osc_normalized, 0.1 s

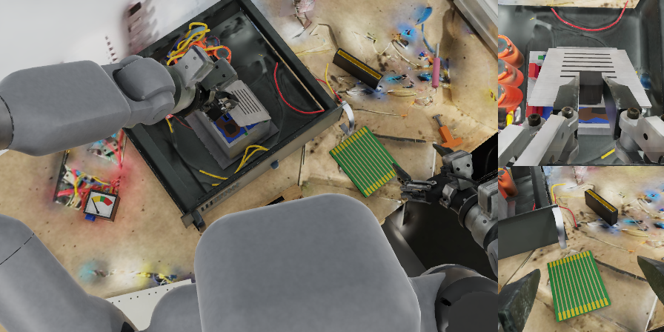R 292 -327 176, 77 23 -59, 26 -96 -3, 88. L 463 -8 188, 23 -48 -85, -90 -43 0, 20. Camera 4 45 1293, 28 -5 -96, -19 -98 0

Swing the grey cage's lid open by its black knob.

[0.000, 0.000, 0.000, 0.000, 0.000, 0.000, -1.00, 0.017, -0.038, 0.017, 0.046, 0.020, 0.001, 0.78]
